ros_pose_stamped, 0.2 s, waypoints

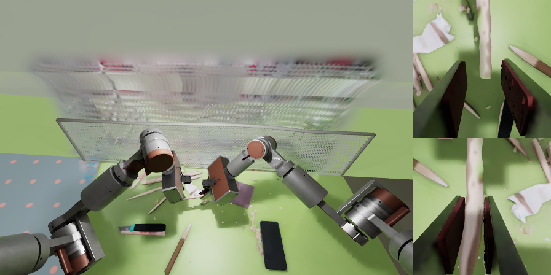R 445 16 112, -9 57 -82, 99 17 1, 14. L 435 99 151, 2 -17 -99, -99 -17 1, 26. Base. Camera 61 -1 814, 71 1 -71, 1 -100 -1
right_pose: {position: {x: 0.4454, y: 0.0164, z: 0.1118}, orientation: {x: -0.612, y: -0.731, z: -0.200, w: 0.228}}
right_gripper: {position: 0.0136}
left_pose: {position: {x: 0.4348, y: 0.0989, z: 0.1512}, orientation: {x: 0.762, y: -0.642, z: 0.063, w: 0.057}}
left_gripper: {position: 0.0264}
base: {forward: 0.0000, left: 0.0000, turn_left: 0.000}

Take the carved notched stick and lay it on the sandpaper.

right_pose: {position: {x: 0.4455, y: 0.0163, z: 0.1117}, orientation: {x: -0.612, y: -0.731, z: -0.200, w: 0.228}}
right_gripper: {position: 0.0000}
left_pose: {position: {x: 0.4344, y: 0.1002, z: 0.1560}, orientation: {x: 0.762, y: -0.642, z: 0.063, w: 0.057}}
left_gripper: {position: 0.0263}
